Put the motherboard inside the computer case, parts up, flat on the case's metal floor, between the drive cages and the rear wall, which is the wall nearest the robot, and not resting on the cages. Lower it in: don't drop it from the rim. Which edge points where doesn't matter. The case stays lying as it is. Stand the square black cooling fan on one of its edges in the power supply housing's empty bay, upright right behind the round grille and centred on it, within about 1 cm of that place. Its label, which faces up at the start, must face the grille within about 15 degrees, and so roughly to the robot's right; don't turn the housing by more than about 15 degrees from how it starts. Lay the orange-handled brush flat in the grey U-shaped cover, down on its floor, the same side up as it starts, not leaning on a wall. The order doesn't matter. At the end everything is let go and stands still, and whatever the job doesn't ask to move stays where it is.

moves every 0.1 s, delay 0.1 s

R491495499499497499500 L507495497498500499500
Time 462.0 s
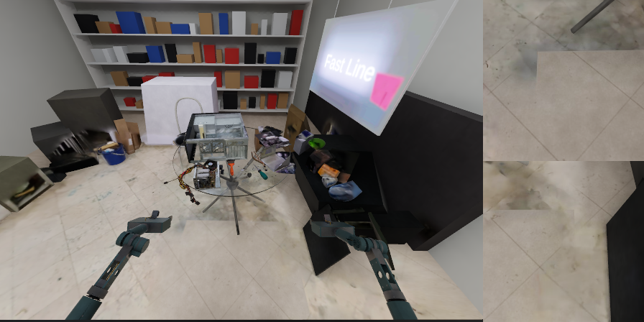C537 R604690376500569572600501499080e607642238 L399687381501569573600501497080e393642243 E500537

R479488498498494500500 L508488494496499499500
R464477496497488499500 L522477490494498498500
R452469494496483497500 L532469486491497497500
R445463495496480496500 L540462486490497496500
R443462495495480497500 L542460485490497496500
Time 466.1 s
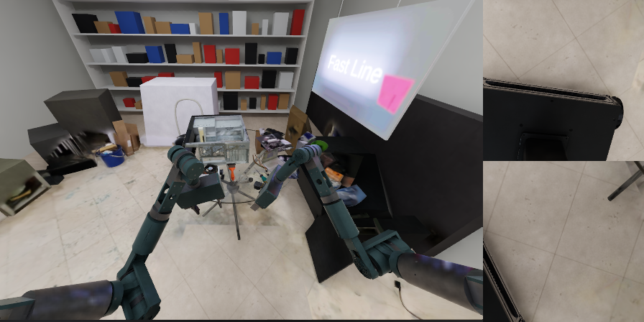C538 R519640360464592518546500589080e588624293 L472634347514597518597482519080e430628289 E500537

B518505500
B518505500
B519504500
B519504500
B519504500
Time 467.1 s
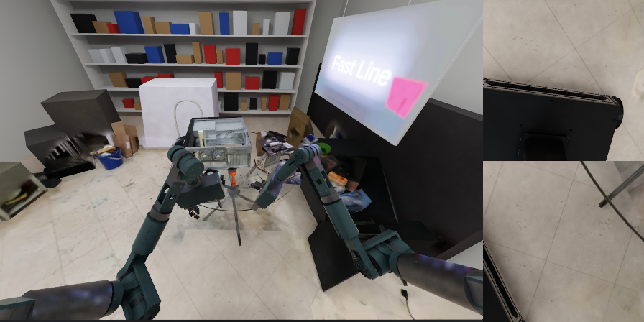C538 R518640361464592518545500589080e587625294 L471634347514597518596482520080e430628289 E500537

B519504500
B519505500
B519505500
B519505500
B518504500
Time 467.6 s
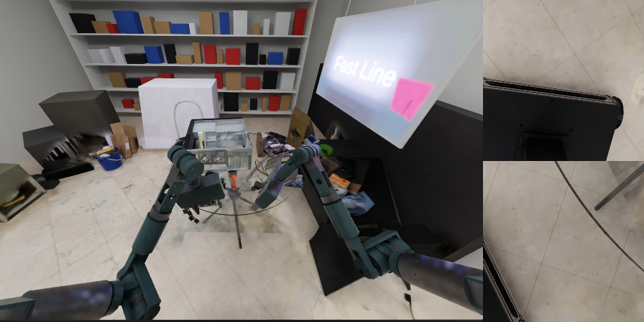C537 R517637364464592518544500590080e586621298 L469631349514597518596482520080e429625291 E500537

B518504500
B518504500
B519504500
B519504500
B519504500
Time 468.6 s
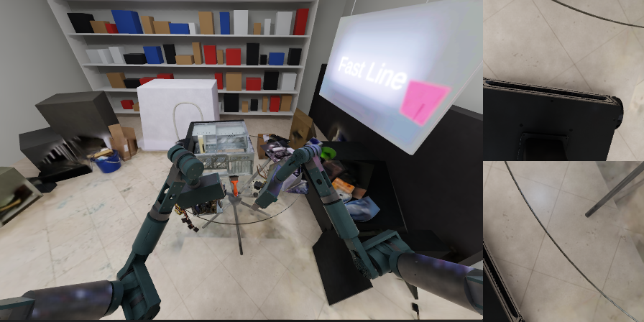C537 R515637365464592518544500590080e585621299 L468631350514597518596482520080e428625292 E500537

B519504500
B519504500
B519504500
B518504500
B518504500
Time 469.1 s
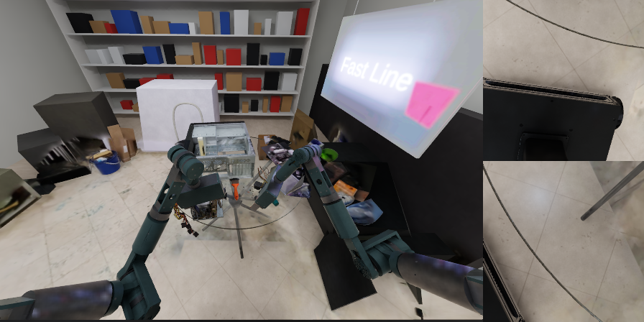C537 R516639364464592517544500590080e586623299 L469633350514597518596482521080e429627291 E500537

B518504500
B519504500
B519504500
B519505500
B519505500
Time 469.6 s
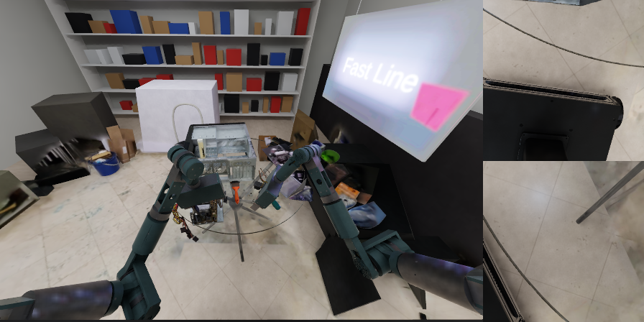C537 R517638363464592517544500590080e587622298 L470631349514597518596482521080e430625290 E500537

B518505500
B518504500
B518504500
B519504500
B519504500
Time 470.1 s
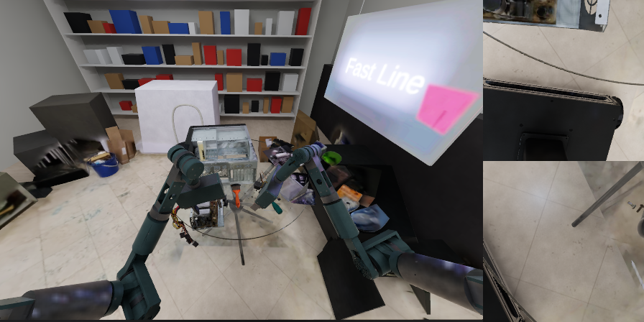C538 R518638362464592517544500590080e588622296 L471632347514597518596482521080e431626289 E500537

B519504500
B519504500
B518504500
B518504500
B518504500
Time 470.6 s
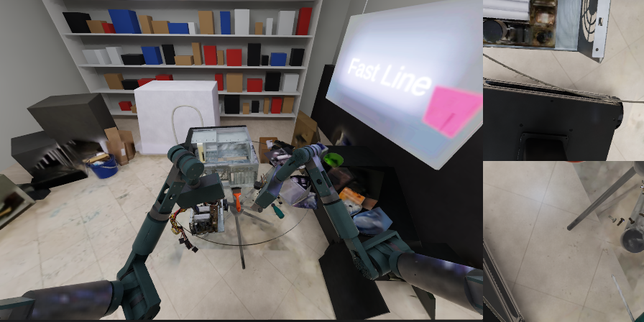C537 R518638363464592518544500590080e587623297 L470632349514597518596482520080e430626290 E500537

B518505501
B519505500
B519505500
B519504500
B519504500
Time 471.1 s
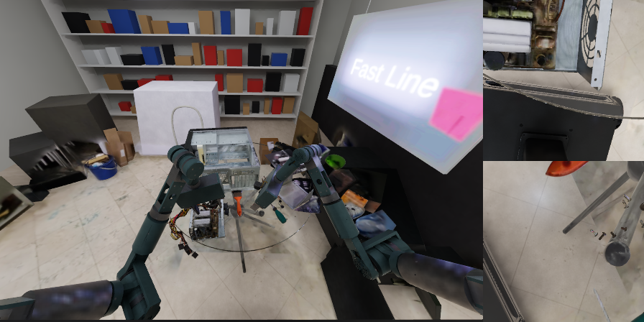C537 R516638364464592517544500590080e586622299 L469632350514597518596482521080e429626291 E500537

B518504500
B518504500
B518504500
B519504500
B519504501
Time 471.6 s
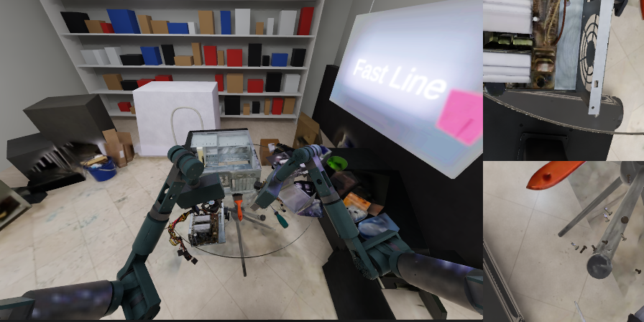C538 R518637364464592517543500590080e588621299 L471631350514597518596482521080e431625291 E500537

B519504501
B519505500
B518505500
B518505500
B518504500
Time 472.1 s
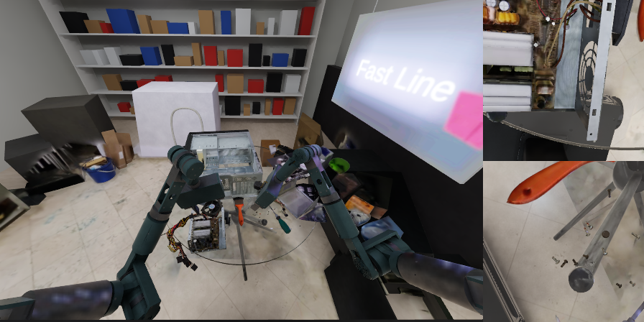C538 R516638364464592518544500590080e586623298 L469632350514597518596482520080e428626292 E500537

B518504500
B519504500
B519504500
B519504500
B514503500
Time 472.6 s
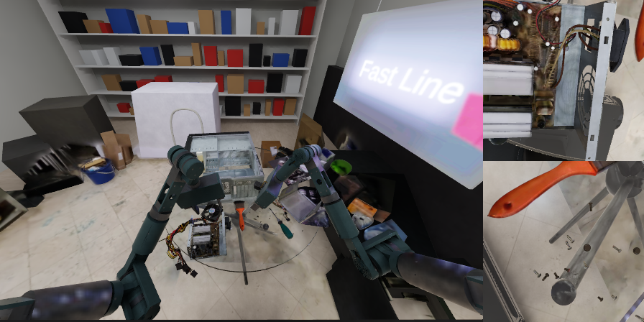C538 R517638361464592517543500590080e588623296 L470632347514597518596482521080e430626287 E500537

B509503500
hold
hold
hold
hold
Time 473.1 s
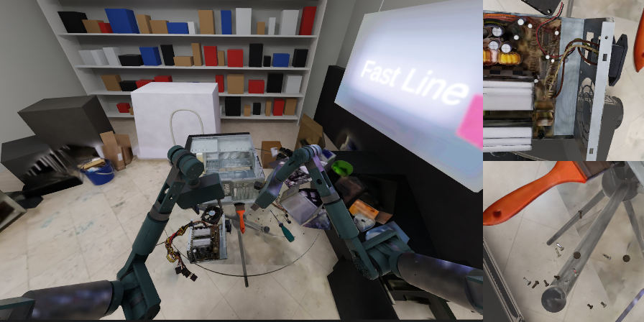C537 R517639361464592517544500590080e587623296 L470632347514597518596482521080e428627289 E500537

R498502501500504499500 L494503505502501499489
R496504503499508499500 L489506509503501498489
R490507504497514498491 L482510514505501498476e464508505
R487510505496520497491 L478512518506502497479e453509505
R484511505496523498490 L474513521506502498473
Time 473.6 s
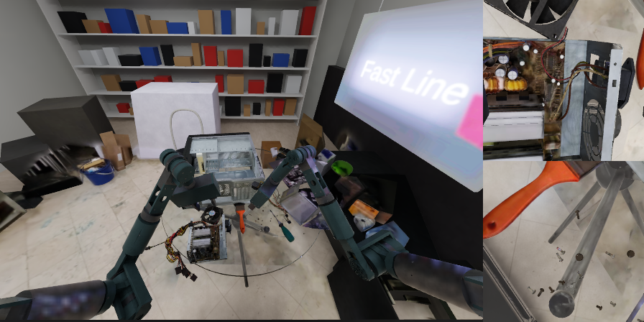C537 R514642363471593521562501579073e582622295 L463636353518595524596477517052e418629289 E500537

R484511506496524498492 L475513520506501498478
R484511505496524497489e482489504 L475514519507501497472e462508493
R483511505496523497491e484486507 L476514519507502497478e461507492
R485511507496523497490 L478512516505501499482
R484511506495524497492 L484509512503501499487
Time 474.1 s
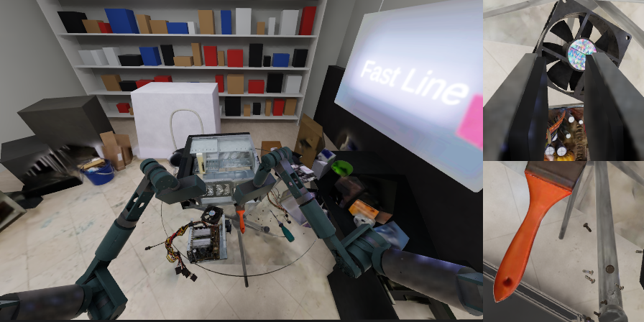C537 R506649367489596524592502538054e570616297 L451642364524590536595470510000e401633286 E500537

R484510505496523497490 L492505505
R484509505496522497492e483477511 L497502501
R488507504497516498494e493479513
R495503505499510498495
R497502501499505500500
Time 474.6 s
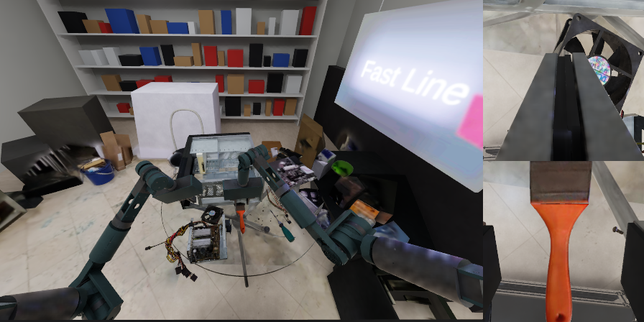C537 R501653369499598521600499509044e561609299 L450643365525590536595470509000e399634285 E500537

hold
hold
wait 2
R501508497496500500500
R501516494493500501500
R501530490487499502500
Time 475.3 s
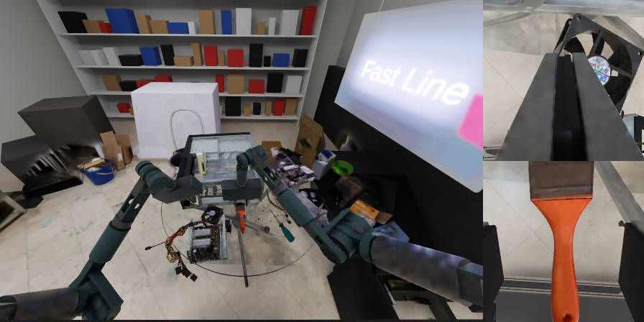C537 R500658367498599513600501508043e560606300 L450643365525590536595470509000e399634285 E500537

R503541486482499502500e501485512
R502534491489500501500e505490510
R504527500
R501520500
R500515499
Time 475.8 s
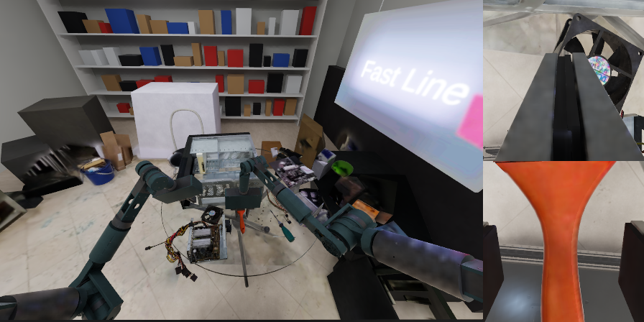C537 R501672365496600499600504508043e561604302 L450643365525590536595470509000e399634285 E500537

R500507499500500500460
R500502499500500500460e504498503
R500500500500500500479e503497503
R502500501500500499484
R500500500500500500484
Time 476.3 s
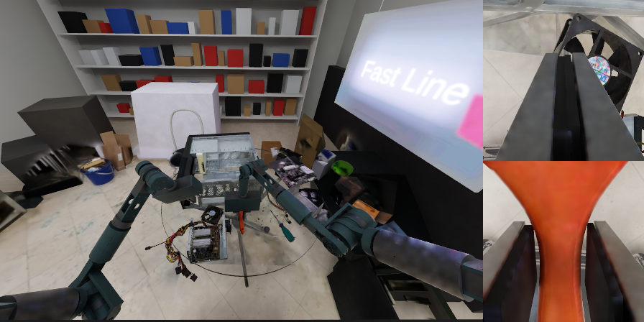C537 R501674364496600499600504509018e562604302 L450643365525590536595470509000e399634285 E500537

R500500500500500500484
hold
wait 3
R500491500
R500481500
R500462501
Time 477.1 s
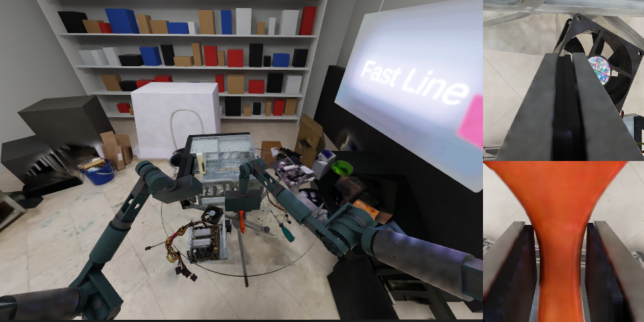C537 R501670364496600499600504509018e562603303 L450643365525590536595470509000e399634285 E500537

R499448501
R503443503
R506442503e510479517
R524463506502488500490e527490518
R544485511503475499490
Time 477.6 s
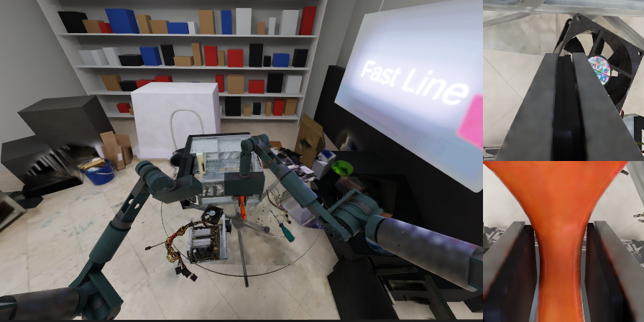C537 R504643364495600499598505518018e568598308 L450643365525590536595470509000e399634285 E500537

R556499512502473498490
R558502512502473499490
R560504512501473499490
R561504513502473498490
R560503512502474498490
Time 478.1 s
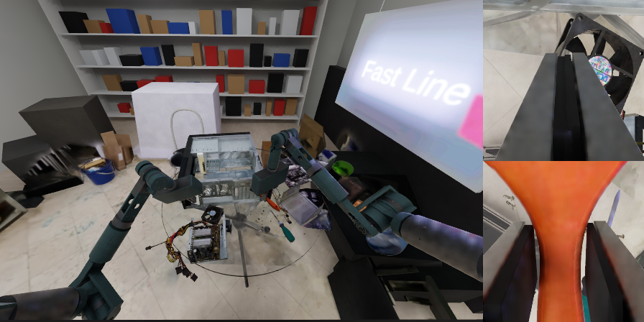C537 R534644370497600500575502566018e592601312 L450643365525590536595470509000e399634285 E500537

R559503511502473499490
R559503511501472499490
R558503511501473499490
R559503511502474499490
R558503510502475498490
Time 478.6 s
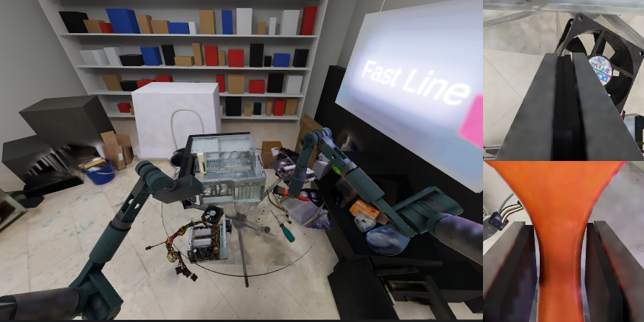C537 R564645376498600502531498595018e614600311 L450643365525590536595470509000e399634285 E500537

R543503507501481499490
R530502505500488499490
R515500503500494499490
R504500501
hold
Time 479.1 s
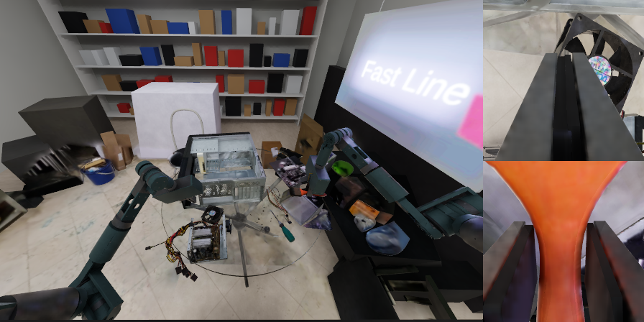C537 R578646378499600503511497599018e625598309 L450643365525590536595470509000e399634285 E500537

hold
R498508500500501501490
R496516500
R497530499
R498540499
R499542498
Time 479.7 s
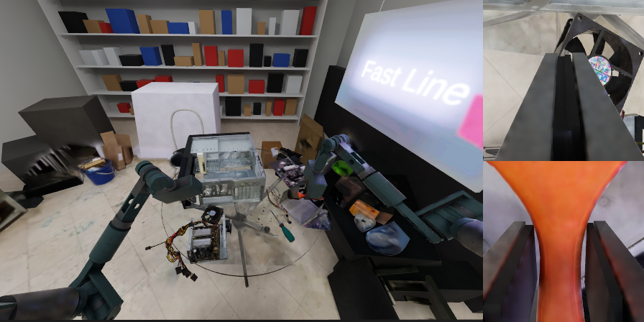C537 R577657379498600503512497599017e625602307 L450643365525590536595470509000e399634285 E500537

R500540499
R500528499
R500518498
R500513500
R500511500
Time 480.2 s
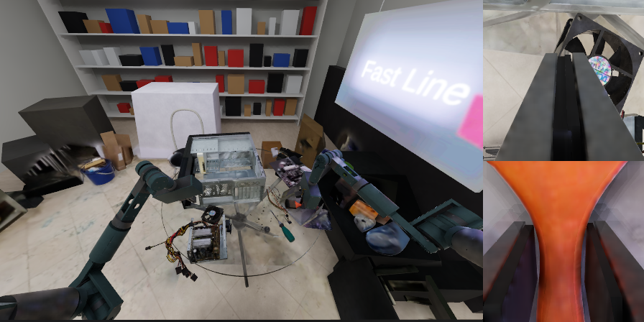C537 R577670379498600503512497599017e624607305 L450643365525590536595470509000e399634285 E500537

R499506499500501500520
R499502500500501500520
R500500500500500500511
hold
hold
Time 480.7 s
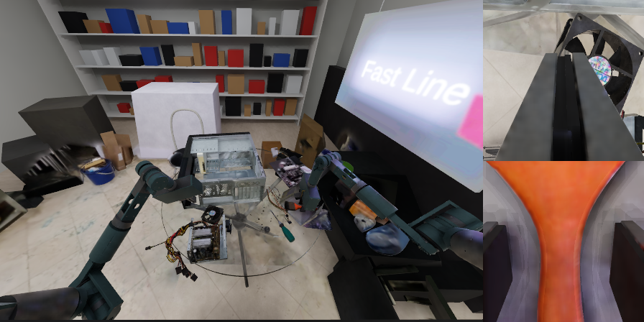C537 R576672378498600503512497599037e624606305 L450643366525590537595469509000e398635284 E500537

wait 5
R500491500 L500505501501500500500
R500481500 L500510502502501500500
R500463501 L500513501
R500449501 L501514502501502499500
R490446499501500501500 L501514502502502499500
R479448496501500502500 L499514502502501500500
